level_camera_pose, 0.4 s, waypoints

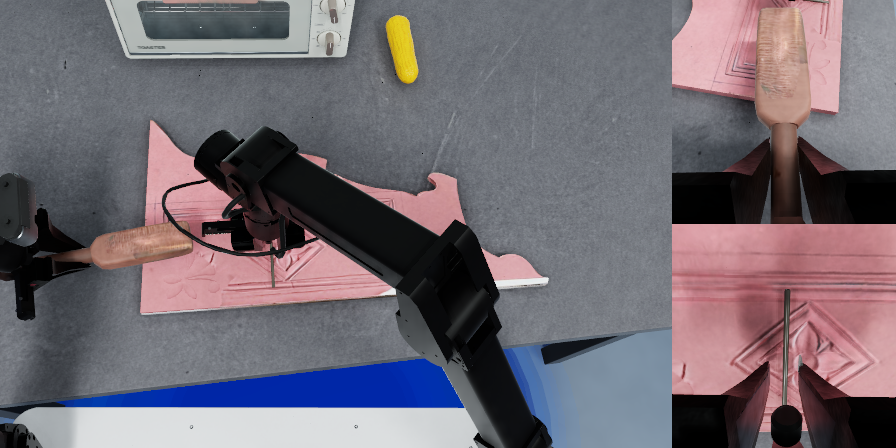R -24 819 299, 3 100 -1, 100 -3 9, 23. L -271 769 255, 62 77 15, 25 -1 -97, 21. Camera 850, 8 92 38, 100 -9 0
R494705325503600499600497509023 L432692314562577515525499403021

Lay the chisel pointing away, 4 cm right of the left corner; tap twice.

R493699325502600499600498509024 L433692314563576515526498403000
